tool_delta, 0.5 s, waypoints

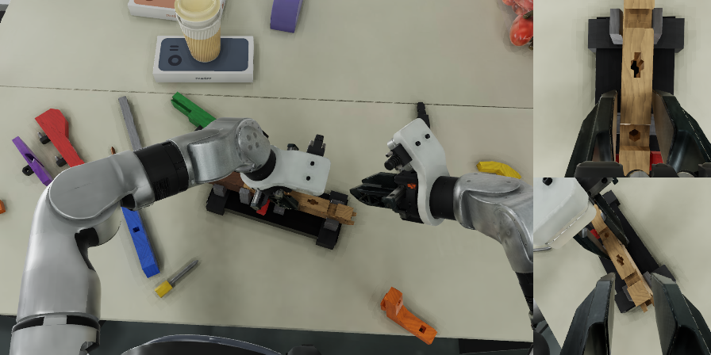R 128 546 234, -68 62 39, 68 34 65, 22. L 49 625 248, 51 86 -10, -30 7 -95, 23. Camera 683, 0 91 41, 100 0 0

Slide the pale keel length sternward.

R457495473504520491509 L503512494494501499508
